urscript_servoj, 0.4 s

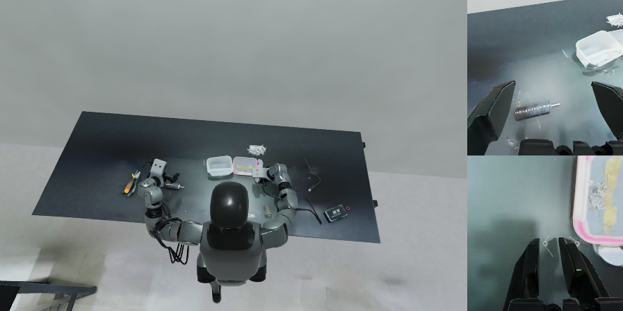R joints -60 -32 30 49 -13 -7 71, 338 -124 23, 8 47 -88, 99 1 10, 19. L joints -23 53 36 -24 -4 82 -67, 290 285 190, 75 -30 -60, -34 -94 4, 82. Camera -183 3 1197, 49 0 -87, 3 -100 2
servoj([-1.0472, -0.5578, 0.5317, 0.8523, -0.2232, -0.1176, 1.2387]) # right
rq_move(196) # right
servoj([-0.3966, 0.9314, 0.6292, -0.4242, -0.0763, 1.4241, -1.1732]) # left
rq_move(0) # left

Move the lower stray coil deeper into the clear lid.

servoj([-1.1174, -0.5032, 0.5890, 0.9902, -0.2788, -0.1168, 1.2500]) # right
rq_move(193) # right
